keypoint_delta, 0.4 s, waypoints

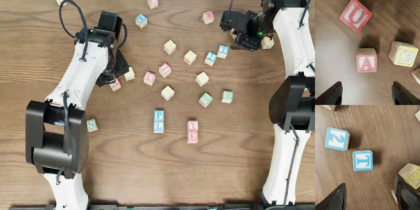R 269 803 491, -29 94 18, 25 -10 96, 48. L -115 809 366, 0 99 13, 86 -6 51, 50. Camera 900, 3 95 32, 100 -3 0

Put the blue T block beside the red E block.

R490523509491497488492501498 L499517507507501493499500488
